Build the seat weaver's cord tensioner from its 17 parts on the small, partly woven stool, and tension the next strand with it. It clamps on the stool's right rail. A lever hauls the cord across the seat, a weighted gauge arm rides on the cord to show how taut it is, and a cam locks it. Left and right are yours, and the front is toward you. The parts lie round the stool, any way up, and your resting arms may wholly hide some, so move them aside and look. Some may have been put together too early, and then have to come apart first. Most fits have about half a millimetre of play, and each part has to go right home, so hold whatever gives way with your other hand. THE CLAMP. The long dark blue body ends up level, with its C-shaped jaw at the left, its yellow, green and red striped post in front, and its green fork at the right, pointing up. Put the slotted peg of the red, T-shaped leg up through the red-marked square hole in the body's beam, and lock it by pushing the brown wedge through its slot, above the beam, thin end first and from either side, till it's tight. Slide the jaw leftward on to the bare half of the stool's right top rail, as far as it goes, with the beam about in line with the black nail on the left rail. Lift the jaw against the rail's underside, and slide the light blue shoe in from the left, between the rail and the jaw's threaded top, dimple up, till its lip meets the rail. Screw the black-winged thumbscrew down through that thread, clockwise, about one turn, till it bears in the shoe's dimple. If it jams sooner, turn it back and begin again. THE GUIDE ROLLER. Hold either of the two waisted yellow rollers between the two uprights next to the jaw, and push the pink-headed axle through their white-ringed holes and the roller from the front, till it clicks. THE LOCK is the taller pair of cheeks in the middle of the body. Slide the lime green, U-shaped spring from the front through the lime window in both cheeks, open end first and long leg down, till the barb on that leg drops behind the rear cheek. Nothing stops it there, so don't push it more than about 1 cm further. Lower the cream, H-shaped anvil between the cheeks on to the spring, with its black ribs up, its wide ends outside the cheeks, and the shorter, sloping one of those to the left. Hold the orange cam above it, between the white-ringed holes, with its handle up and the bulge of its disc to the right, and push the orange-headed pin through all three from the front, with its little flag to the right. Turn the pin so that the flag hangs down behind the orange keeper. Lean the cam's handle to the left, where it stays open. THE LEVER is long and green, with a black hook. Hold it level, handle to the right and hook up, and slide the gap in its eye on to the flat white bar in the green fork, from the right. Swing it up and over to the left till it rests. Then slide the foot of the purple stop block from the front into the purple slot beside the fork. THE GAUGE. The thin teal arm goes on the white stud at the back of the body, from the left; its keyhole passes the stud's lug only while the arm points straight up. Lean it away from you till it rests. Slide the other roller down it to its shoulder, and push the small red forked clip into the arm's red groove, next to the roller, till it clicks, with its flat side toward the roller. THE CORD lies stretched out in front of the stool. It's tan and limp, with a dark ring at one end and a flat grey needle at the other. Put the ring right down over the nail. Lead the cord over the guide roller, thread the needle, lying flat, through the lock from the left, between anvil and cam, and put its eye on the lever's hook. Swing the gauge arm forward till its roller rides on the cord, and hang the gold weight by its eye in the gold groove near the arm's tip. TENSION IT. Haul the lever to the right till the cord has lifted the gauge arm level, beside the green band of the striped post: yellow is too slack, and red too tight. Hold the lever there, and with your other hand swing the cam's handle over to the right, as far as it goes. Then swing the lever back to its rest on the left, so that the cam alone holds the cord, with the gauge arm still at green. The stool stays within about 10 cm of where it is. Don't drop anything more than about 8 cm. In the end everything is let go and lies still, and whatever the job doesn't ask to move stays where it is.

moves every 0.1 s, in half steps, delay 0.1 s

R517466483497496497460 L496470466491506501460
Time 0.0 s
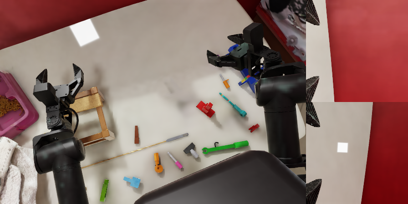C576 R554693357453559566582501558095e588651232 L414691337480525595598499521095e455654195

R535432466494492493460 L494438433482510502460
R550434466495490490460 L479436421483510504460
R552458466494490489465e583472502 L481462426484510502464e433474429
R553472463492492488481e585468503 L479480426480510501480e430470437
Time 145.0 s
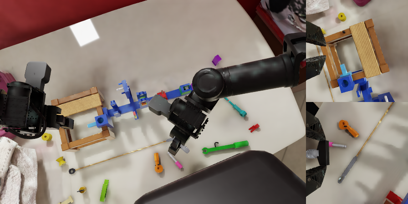C576 R520709264496597477558521579049e594614295 L429679276500600500600500499021e394590215

R440466517510484534490
R438466517510484534490
R440466517510484534490
R440468516510484534490
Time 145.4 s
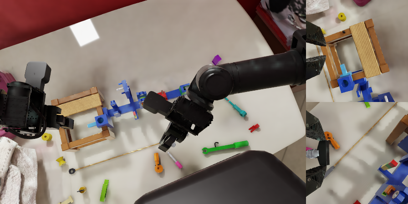C576 R507702268474595483542527587049e597612295 L429679276500600500600500499021e394590215

R440468516509484533490
R439468515509484533490
R438470517510484534490
R439470513510484534490
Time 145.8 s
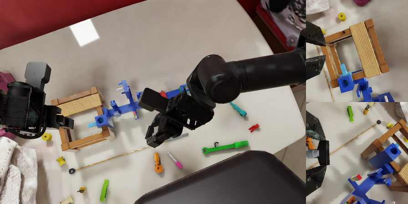C576 R494695272453587485524529593049e599611295 L429679276500600500600500499021e394590215

R441472514509484533490
R441472514509484533490
R442474516509484533490
R443478514509484533490
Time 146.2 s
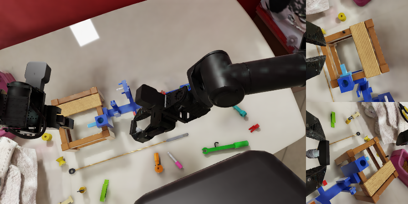C576 R478687275431571483502525597049e601612294 L429679276500600500600500499021e394590215

R443480514509484531490
R443482510509484531490
R442482512509484533490e485530488
R444488511509484533490
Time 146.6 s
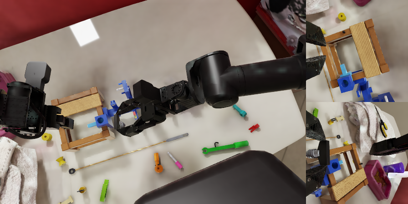C576 R465681279418553479485516598049e599615293 L429679276500600500600500499021e394590215

R444492511507486531490
R451498509507488526490
R466502506505490519490
R475516503503492514490
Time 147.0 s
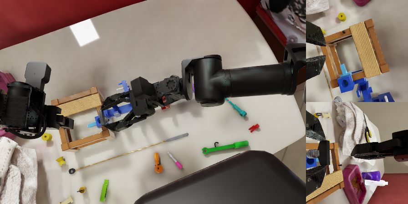C576 R456678282411537474474506596049e593621290 L429679276500600500600500499021e394590215

R480522503502494511490
R485526501502496507490
R487520499502496507490
R490518498502496507490
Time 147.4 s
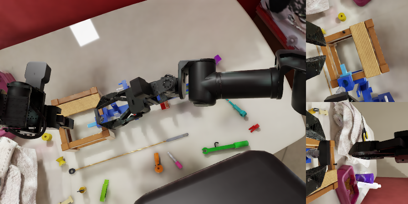C576 R452681283409531471470502595049e589625289 L429679276500600500600500499021e394590215

R490518498500498504490
R490516498500498504490
R494514498
R499518497
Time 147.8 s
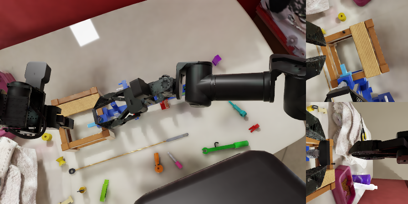C576 R450683283409527470469500595049e586628287 L429679276500600500600500499021e394590215

R501512496
R501506496
R501504496
R501504496
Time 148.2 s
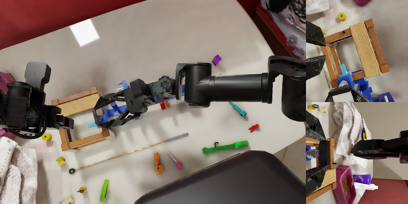C576 R450685283409527470469500595049e585628287 L429679276500600500600500499021e394590215

R501504496
R501504496
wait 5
R503502499499500504490
R503508499
R502518501
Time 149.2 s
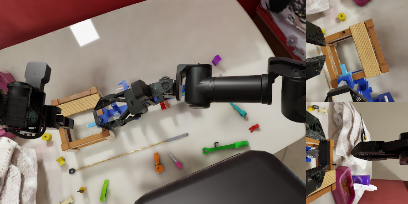C576 R451686283408526470469500595049e585629286 L429679276500600500600500499021e394590215

R499514502
R500514500
R500508500
R500514500
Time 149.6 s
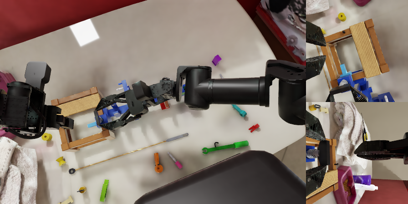C576 R451687283408525469468500595049e584631285 L429679276500600500600500499021e394590215

R500520500
R502520501
R506520502
R508520501
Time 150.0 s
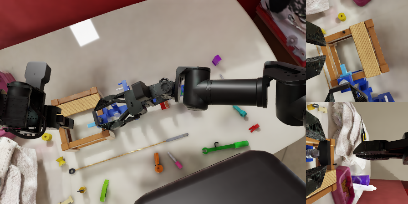C576 R450687282408524469468500595049e583632284 L429679276500600500600500499021e394590215

R508520501
R507520503
R507520503
R508520501
R508520501
R508520501
R508520501
R508520501
R507520503
R508520501
R508520501
R507508503499504504490
R509496504497506514490
R507500503498506512490
R502506501
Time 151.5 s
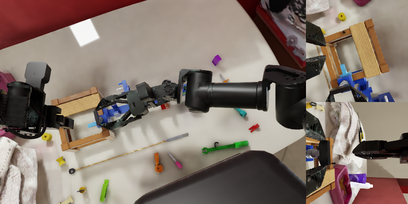C576 R451687283406519471470499596049e583633283 L429679276500600500600500499021e394590215

R502504501
R503500503
hold
R501500503
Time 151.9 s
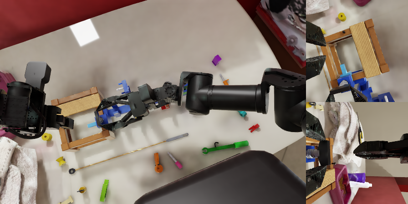C576 R451688283406518472471499596049e583634282 L429679276500600500600500499021e394590215

R499502502
hold
R499504502
hold
R499504502
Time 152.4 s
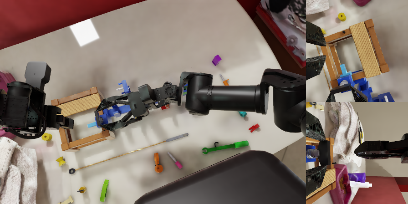C576 R451689283406518472471499596049e582634281 L429679276500600500600500499021e394590215

R499504502
R499504502
R499504502
R499504502
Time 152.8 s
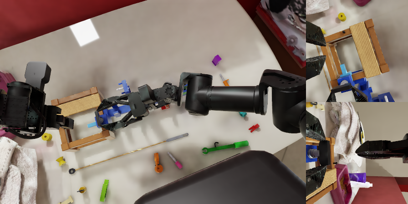C576 R451690283406518472471499596049e582635281 L429679276500600500600500499021e394590215

R499504502
hold
hold
hold
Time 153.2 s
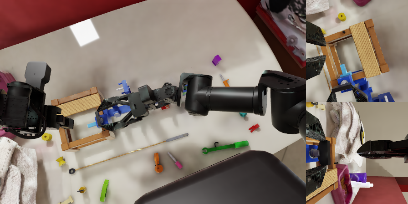C576 R451691283406518472471499596049e581635281 L429679276500600500600500499021e394590215

hold
R500498500500500500514
R500498500500500500514
R500498500500500500512
R499500502500500500506
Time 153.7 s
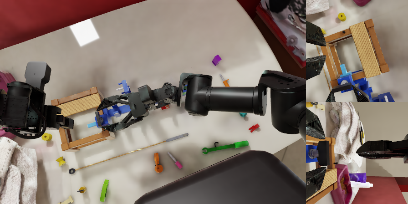C576 R451690283406517472471499596058e581635281 L429679276500600500600500499021e394590215

hold
hold
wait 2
R516496504
R529494509
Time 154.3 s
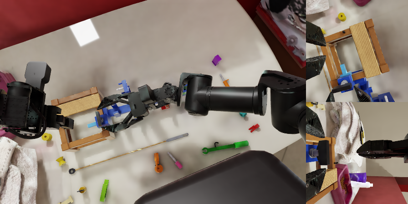C576 R451690283406517472471499596062e582635281 L429679276500600500600500499021e394590215

R529498513
R535486514
R545472515
R533484515
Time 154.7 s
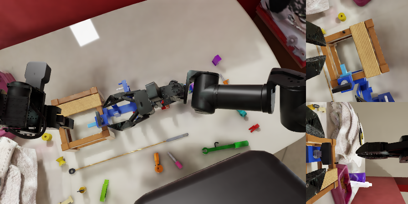C576 R457687284406517471471499596062e587633282 L429679276500600500600500499021e394590215

R514496508
hold
hold
hold
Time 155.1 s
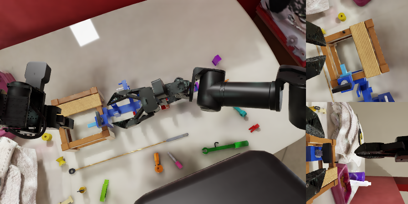C576 R460686286406517472471499596062e591631283 L429679276500600500600500499021e394590215

hold
R524488511502500490486 L502488501500512500500
R548472521505500481486 L504476501500524500500
R558458529509500482489 L503468508502526501500
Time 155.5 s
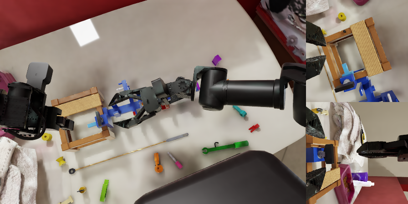C576 R463685286407522472471501596056e594628284 L429678275500600499600500493021e395590216

R561474530509500478495 L503476510502524501500
R565496532508500473500 L503484508502526501500
R561498532509500476500 L504488506502526501500
R561504532509500478500 L506490507501524498500
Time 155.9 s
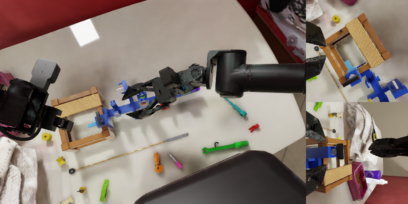C576 R475682292412540473471500596048e606616288 L430674276500600500597500474021e395589219

R565508532509500476500 L509494505501526498500e505488519
R562510533509500476500 L507496505500526500500e504486517
R561510532509500476500 L505490504501526503500
R564514533510500474500 L507492505502526501500
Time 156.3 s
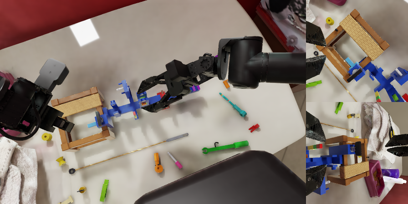C576 R489685299422558476471500596048e613607289 L431673277500600500589500455021e397587223

R565512532509498476500 L511496504501526498500
R562512533509498476500 L509496504500526500500
R562516533510500474500 L507494505501528503500
R561516532509500476500 L507494503499528502500
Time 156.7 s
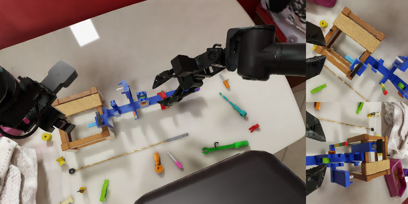C576 R501689304433571479471500596048e616602290 L433673277500600500581500441020e397585225

R561516532507500475500 L508496501500526500500
R564520533508500473500 L507496503502526501500
R559518531509500476500 L508498501500526500500e498462499
R559522529509500476500 L506498500500528500500e500452500
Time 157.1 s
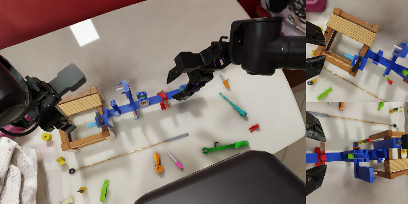C576 R514693310448584484471500596048e617598291 L435673278501600500568499427020e397582225

R559526529507498475500 L500496500501528503500
R558526529507498475500 L503498499501526503500
R542540525508500479500 L504500500499526502500
R531556519507500481500 L506500500499526502500
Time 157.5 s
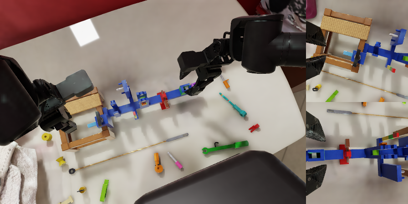C576 R526699316463592489471500596048e615596292 L436673279500600500552500415020e397575225

R528564511505498482500 L506498502500524500500e504466501
R515540501502498490500 L506500502500530500500e503464499
R503514497 L503498503501536503500
L509500499499538502500
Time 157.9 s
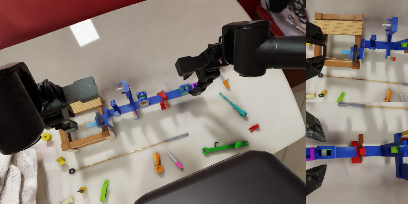C576 R531707318472596492470500595048e612599294 L438673279500600500530500405020e398569225

L508502501499538502500
L507502503500538500500
L508502501500538500500
L506502500499538502500
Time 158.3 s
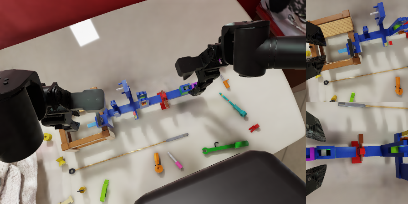C576 R531707318472596492470500595048e612599294 L441673280500600500502500400020e398565225

L508502501499538502500
L507502503500538500500
L507502505500538500500
L505502504499536502500
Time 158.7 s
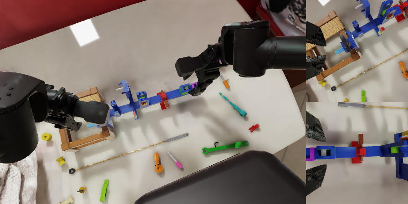C576 R531708318472596492470500595048e612599294 L443674281501600500473500404020e399563225

L507502505499536502500e501502503
L507504505500538500500e499504502
L509506504500538500500
L507506503499536502500
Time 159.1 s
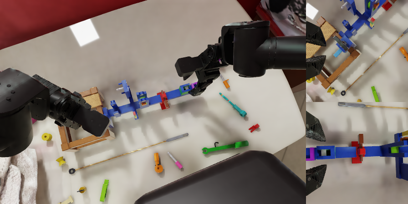C576 R531708318472596492470500595048e612599294 L445675282500600500450500413020e399562226

L509504505500538500500
L507504505500538500500
L506504507500536500500
L508506507500538500500
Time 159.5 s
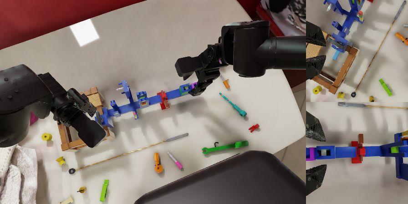C576 R531708318472596492470500595048e612599294 L448676282500600500428500431020e401561228

L508508507501538503500
L507510503499538502500e508508518
L509510504500538500500e508510518
L510512506500536500500
